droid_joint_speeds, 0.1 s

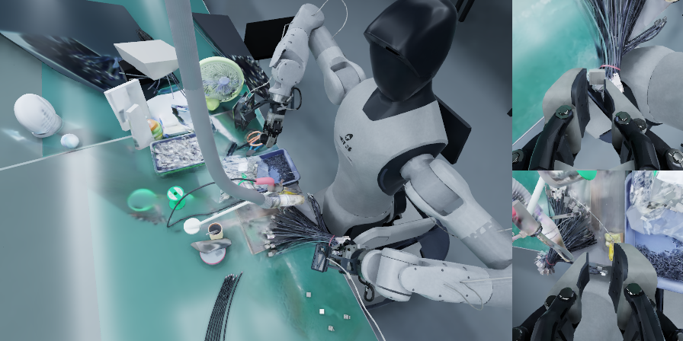R joints 79 -19 -59 -139 77 49 27, 321 -150 209, 41 46 -79, -6 -85 -53, 17. L joints 142 -18 -147 -129 -28 -6 -75, 278 259 172, 17 -62 -76, -50 -72 48, 12. Camera 621 552 1121, -20 -55 -81, -94 34 0

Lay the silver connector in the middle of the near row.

[-0.52, -0.94, 0.38, -0.02, 1.39, 0.49, -1.52, 0.87, 0.23, -0.12, 0.03, -0.18, 0.94, 0.06, -0.03, 1.00]
